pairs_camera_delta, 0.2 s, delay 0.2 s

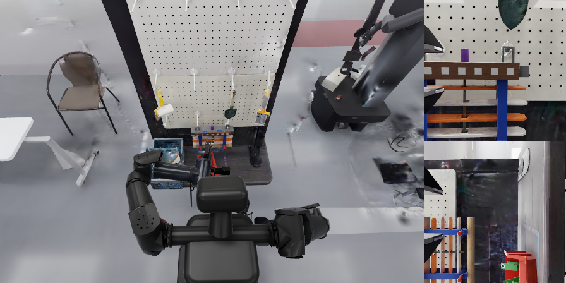R 148 266 1230, -4 -77 63, -100 5 -1, 47. L -19 20 1194, 12 -82 56, 1 57 82, 41. Camera 1342, -1 -57 -82

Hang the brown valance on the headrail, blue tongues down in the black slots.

R: position x=+0 y=+0 z=+0 grip=+1 | L: position x=-34 y=+21 z=-23 rotation rx=+0.4 ry=+4.1 rz=+6.0 grip=+1
